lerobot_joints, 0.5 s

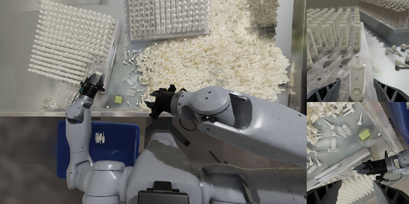R joints -130 42 147 -130 -28 -33 9, 287 54 282, 10 70 -71, -74 53 42, 35. L joints 126 -41 -116 -106 -46 15 -20, 431 379 77, 89 -26 -38, -28 -96 0, 40. Camera 293 1 713, -5 8 -100, -1 -100 -7
{"right_j1.pos": -130.0, "right_j2.pos": 41.9, "right_j3.pos": 147.2, "right_j4.pos": -129.9, "right_j5.pos": -28.1, "right_j6.pos": -32.6, "right_j7.pos": 8.8, "right_grip.pos": 43, "left_j1.pos": 125.9, "left_j2.pos": -41.4, "left_j3.pos": -115.7, "left_j4.pos": -106.4, "left_j5.pos": -46.2, "left_j6.pos": 14.7, "left_j7.pos": -20.4, "left_grip.pos": 48}

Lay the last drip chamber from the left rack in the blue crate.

{"right_j1.pos": -130.0, "right_j2.pos": 41.9, "right_j3.pos": 147.2, "right_j4.pos": -129.9, "right_j5.pos": -28.1, "right_j6.pos": -32.6, "right_j7.pos": 8.8, "right_grip.pos": 44, "left_j1.pos": 125.7, "left_j2.pos": -41.2, "left_j3.pos": -116.1, "left_j4.pos": -106.9, "left_j5.pos": -46.6, "left_j6.pos": 15.5, "left_j7.pos": -20.2, "left_grip.pos": 0}
